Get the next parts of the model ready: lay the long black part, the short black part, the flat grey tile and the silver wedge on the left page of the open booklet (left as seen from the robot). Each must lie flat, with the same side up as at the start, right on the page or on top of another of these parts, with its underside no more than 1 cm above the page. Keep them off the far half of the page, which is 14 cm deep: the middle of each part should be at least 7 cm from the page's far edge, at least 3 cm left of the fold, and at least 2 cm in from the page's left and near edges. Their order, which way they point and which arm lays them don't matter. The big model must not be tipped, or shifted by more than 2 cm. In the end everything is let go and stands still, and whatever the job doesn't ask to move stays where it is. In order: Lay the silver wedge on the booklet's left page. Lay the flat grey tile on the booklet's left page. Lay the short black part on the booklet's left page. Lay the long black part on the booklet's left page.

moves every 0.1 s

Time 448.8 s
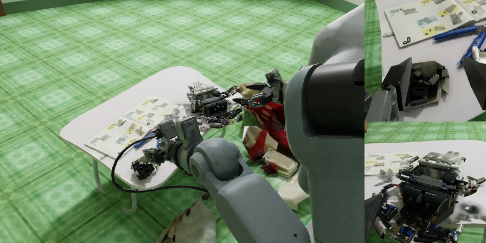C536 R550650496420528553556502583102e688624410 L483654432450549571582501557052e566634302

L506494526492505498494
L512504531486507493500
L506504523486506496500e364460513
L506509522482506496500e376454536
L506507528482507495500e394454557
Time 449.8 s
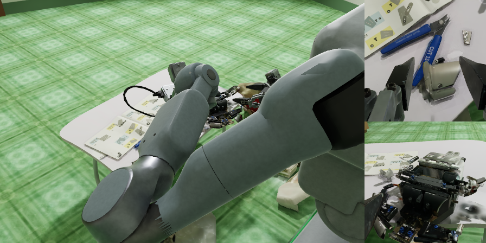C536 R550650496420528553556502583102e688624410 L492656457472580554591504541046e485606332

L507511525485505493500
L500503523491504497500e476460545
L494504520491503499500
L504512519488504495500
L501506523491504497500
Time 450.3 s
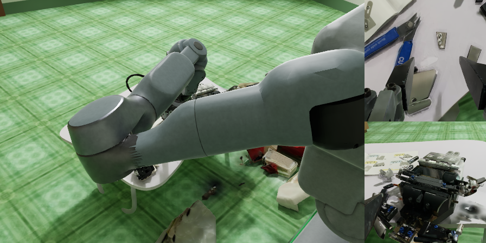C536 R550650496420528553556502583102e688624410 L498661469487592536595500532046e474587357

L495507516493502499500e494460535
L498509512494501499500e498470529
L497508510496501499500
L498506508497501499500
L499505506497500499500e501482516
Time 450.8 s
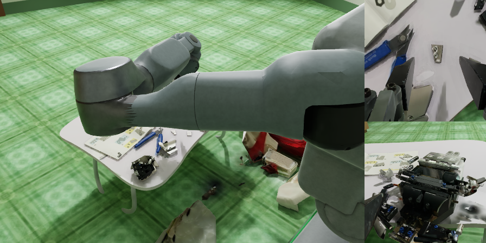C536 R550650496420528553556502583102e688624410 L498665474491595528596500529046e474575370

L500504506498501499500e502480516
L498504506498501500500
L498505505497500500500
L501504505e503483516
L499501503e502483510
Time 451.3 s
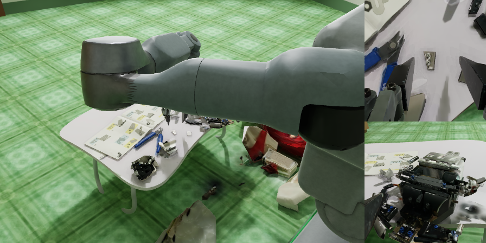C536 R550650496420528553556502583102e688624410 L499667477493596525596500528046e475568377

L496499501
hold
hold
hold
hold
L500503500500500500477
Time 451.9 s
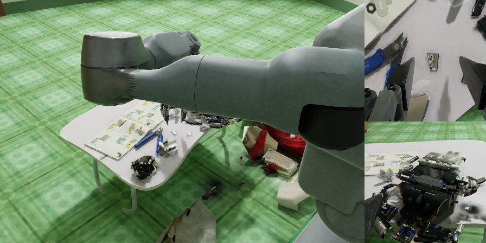C536 R550650496420528553556502583102e688624410 L499667477492596525596500529043e475566378

L500506499500500500477
L500508498500500500484e502487506
L500509497e502482509
L496507498
L497507498
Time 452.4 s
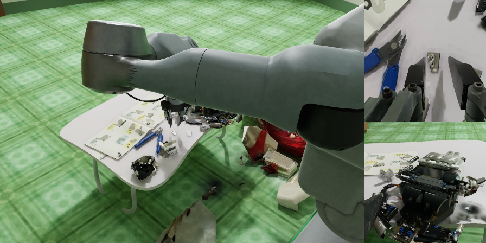C536 R550650496420528553556502583102e688624410 L498671477492596525596500529024e475562380

L499508498e503488508
L500509498e504485510
L497507498499499501500
L497507498
L499507498
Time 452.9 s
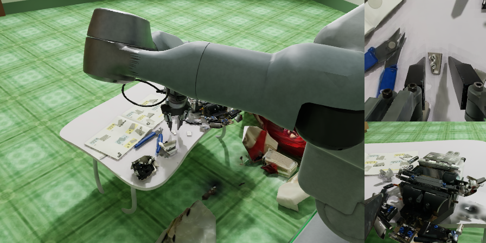C536 R550650496420528553556502583102e688624410 L498674476492597525596500530024e477559382

L500507498e504488508
L500505499e505484510
L497502499
L497504498
L499505498
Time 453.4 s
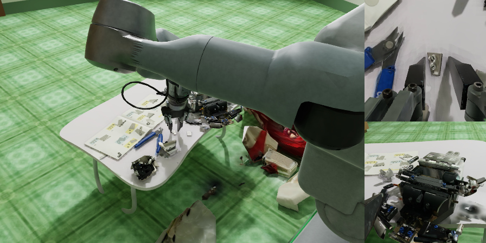C536 R550650496420528553556502583102e688624410 L499676476492596525596500530023e478555385

L500500500
hold
hold
hold
hold
L499501499500500500476
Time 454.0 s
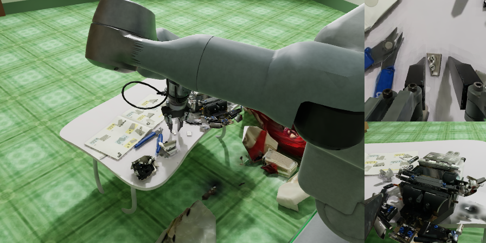C536 R550650496420528553556502583102e688624410 L499676476492597525596500530018e478555385

L498501498500500500476
L498501499500500500487
L499501499500500500488e501495502
L500495499500500500488e502489502
L500489499500500500488
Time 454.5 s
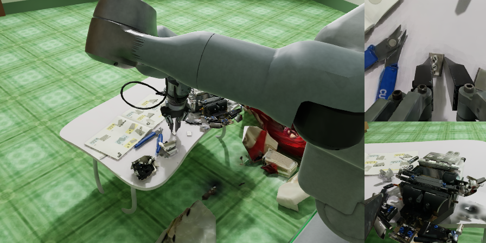C536 R550650496420528553556502583102e688624410 L498675476492597524595500530013e478553385

L496474500
L491464498
L491473501
L498490502e502489499
L502500499e502494503
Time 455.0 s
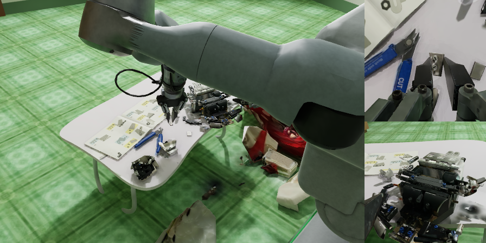C536 R550650496420528553556502583102e688624410 L496665475492597525595500530013e478546382

hold
hold
L502500501
L502500501
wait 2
L490497496500501500490
L478494492500503500490
L466495488500503501490
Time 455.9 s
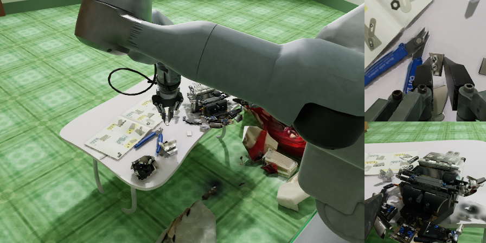C536 R550650496420528553556502583102e688624410 L491664473493597525596500526013e477544379

L463497487500502500490e498485486
L467498488500502500490e501482491
L463498488500502502490
L464502487500503501490
L464504486500503500490
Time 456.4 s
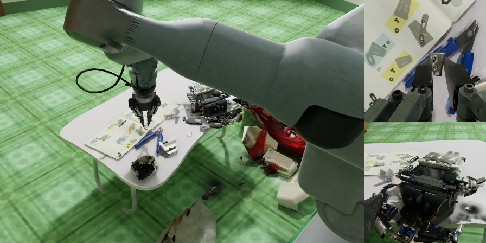C536 R550650496420528553556502583102e688624410 L475663467495596526598500520013e476540373

L465508487500502500490e502492498
L468511487500502500490e504490504
L469509488499502502490
L477506492
L485508495500501500490
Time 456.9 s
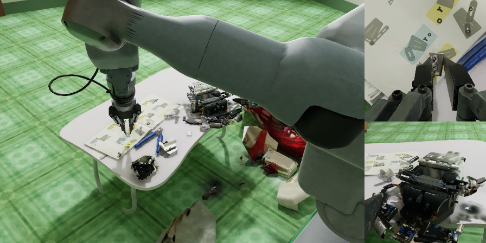C536 R550650496420528553556502583102e688624410 L462667463496596526599500516013e476538373

L489512495e506494513
L490512495e508491517
L490508496
L491506497500501501490
L496507498
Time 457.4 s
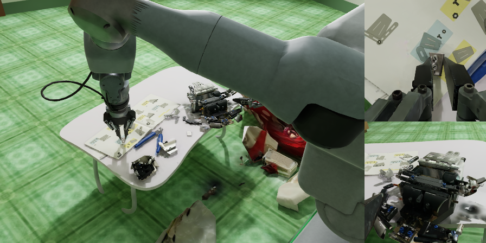C536 R550650496420528553556502583102e688624410 L459672461496596526599500515013e478537377

L498509498e506496514
L498509499e508495516
L496506498
L496502499500499501514
L499502500500499500511
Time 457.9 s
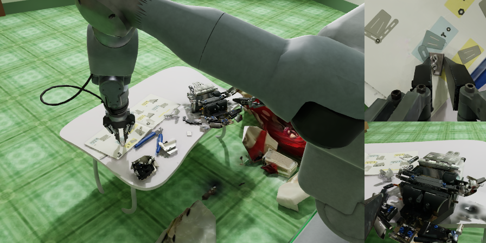C536 R550650496420528553556502583102e688624410 L458674461496596526599500515014e480536381

L500502500500500500509e503497506
Le504497506
hold
hold
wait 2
L500493500
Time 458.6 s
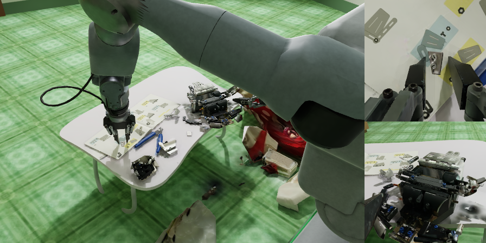C536 R550650496420528553556502583102e688624410 L458675461496596526599500515023e481535382

L501486500
L507480502
L513477503500501500500
L524481506500503500523
L532485508500503500523e510483506
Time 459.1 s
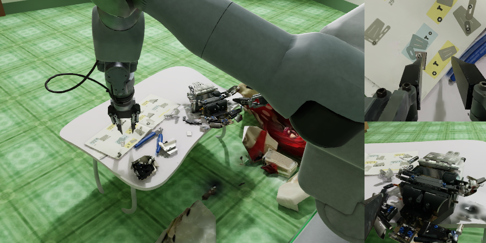C536 R550650496420528553556502583102e688624410 L465665463496596526599500514036e483528381

L533491507499503499515e510486508
L531494507499503500500
L533496507500503500500
L536497508500504500500
L535499508500504500500
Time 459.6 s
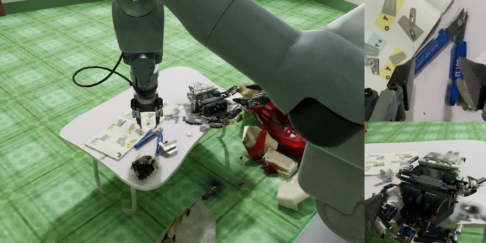C536 R550650496420528553556502583102e688624410 L481663466498597526600500508045e487524385

L537500509500504500500
L535500508500503500500e501503504
L535501508500503500500e499506504
L537504507500503499500
L535505506500503499500
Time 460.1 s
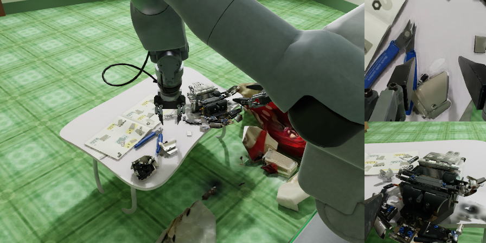C536 R550650496420528553556502583102e688624410 L497663471499597526600500504045e489525389

L522503504
L517504503500502500500e496510501
L516505504e494512501
L519506503
L514504502
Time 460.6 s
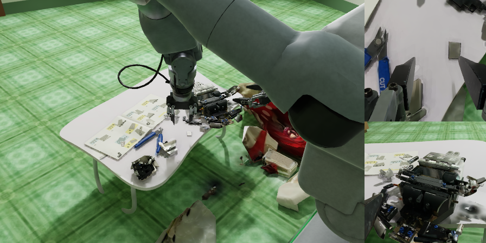C536 R550650496420528553556502583102e688624410 L505665472499597526600500502045e488528391

L512504502
L510503502500501500500e496509500
L510503501e495510499
L509503501
L508503501
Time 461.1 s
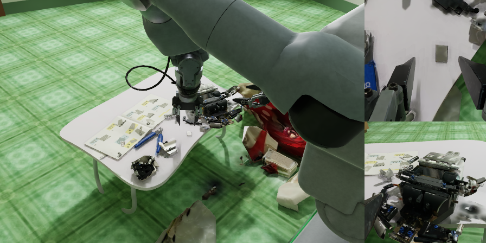C536 R550650496420528553556502583102e688624410 L509666473499597526600501501045e488530392

L508502501500501499500
L506501501
L503501501
L502501500
hold
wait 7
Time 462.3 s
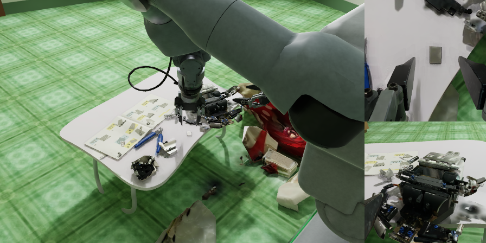C536 R550650496420528553556502583102e688624410 L511667474500596526600500500045e488531393

L500508500500501501480
L501516501499502501480
L500519500499501500486
L498517500e493519499
L497512500e492517497
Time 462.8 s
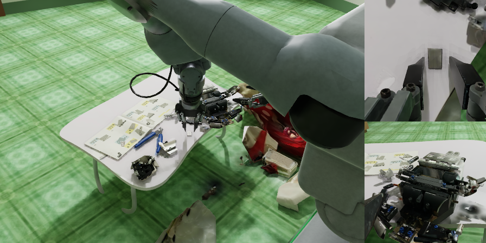C536 R550650496420528553556502583102e688624410 L512674474500597525600500498025e487536395

L499508500
L499504501
L498504501
L497503501500500501474
L497502501500500501474
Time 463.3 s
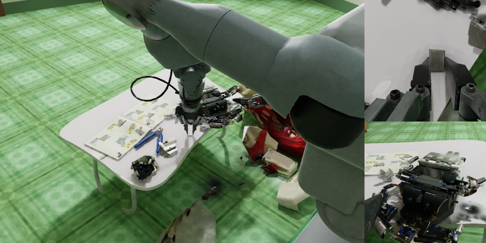C536 R550650496420528553556502583102e688624410 L512676474501597526600500498015e486539395

L498501500500500500485e496505497
L498501499500500500486e496505496
L498495499500500500486
L498489499500500501487
L493474500
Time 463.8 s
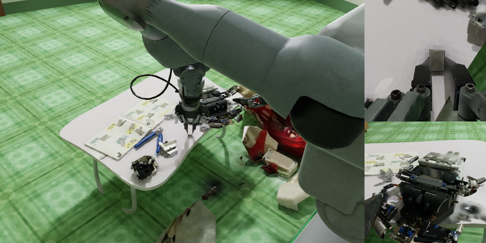C536 R550650496420528553556502583102e688624410 L512674473501597525600500497014e485539393

L489463500
L491474502
L497490502
hold
hold
